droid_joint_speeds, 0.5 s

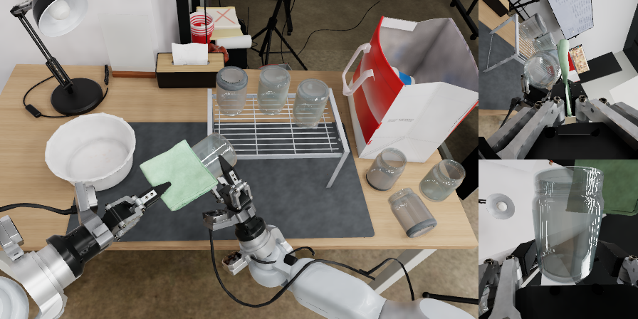R joints -11 63 -54 79 -32 -11 69, 571 25 280, 49 44 75, -57 -49 66, 75. L joints 87 5 -51 -132 -160 1 -1, 476 101 330, 70 -70 -14, -15 -34 93, 6. Camera 153 14 857, 58 -6 -81, -5 -100 4

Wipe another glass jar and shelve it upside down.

[0.00, 0.00, 0.00, 0.00, 0.00, 0.00, 0.00, 0.66, 0.00, 0.00, 0.00, 0.00, 0.00, 0.00, 0.00, 1.00]
